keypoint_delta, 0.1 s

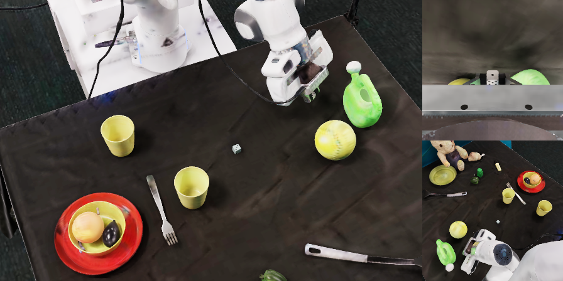R 243 1060 830, 43 83 -36, 64 0 77, 15. Camera 1126, 0 84 55, 100 0 0

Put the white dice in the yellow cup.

R501500502504500504496500495
